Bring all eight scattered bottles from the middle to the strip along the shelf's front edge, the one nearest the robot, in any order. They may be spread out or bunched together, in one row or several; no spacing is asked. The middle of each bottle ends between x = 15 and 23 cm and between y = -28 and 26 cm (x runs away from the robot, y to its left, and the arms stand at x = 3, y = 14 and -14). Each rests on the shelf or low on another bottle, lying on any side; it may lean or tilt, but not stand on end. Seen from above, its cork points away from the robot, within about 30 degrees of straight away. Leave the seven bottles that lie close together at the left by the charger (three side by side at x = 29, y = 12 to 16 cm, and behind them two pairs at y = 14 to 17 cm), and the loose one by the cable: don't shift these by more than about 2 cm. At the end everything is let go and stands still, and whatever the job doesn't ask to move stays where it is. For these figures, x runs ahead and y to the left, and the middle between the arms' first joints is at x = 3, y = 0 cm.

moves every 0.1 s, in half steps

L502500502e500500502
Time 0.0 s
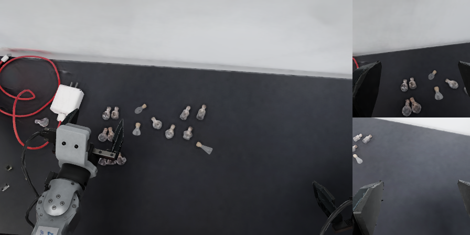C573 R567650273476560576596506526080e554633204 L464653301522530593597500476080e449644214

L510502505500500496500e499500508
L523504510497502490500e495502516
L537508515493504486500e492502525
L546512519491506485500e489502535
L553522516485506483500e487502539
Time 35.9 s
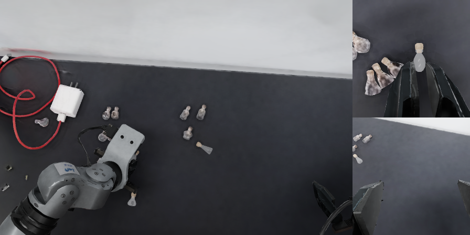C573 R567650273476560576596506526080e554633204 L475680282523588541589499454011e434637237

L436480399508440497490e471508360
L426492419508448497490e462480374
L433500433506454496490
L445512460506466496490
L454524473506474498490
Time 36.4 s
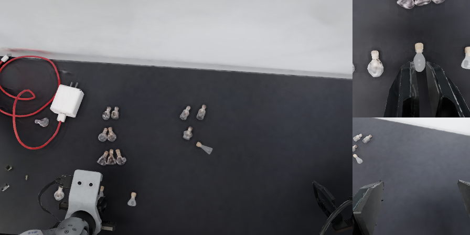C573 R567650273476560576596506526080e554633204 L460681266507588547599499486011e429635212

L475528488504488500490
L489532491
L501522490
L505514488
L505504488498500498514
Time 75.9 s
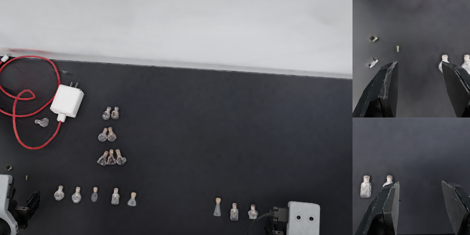C573 R549673258506579561600500491044e572608203 L426673269506579561600499492045e418614200

done
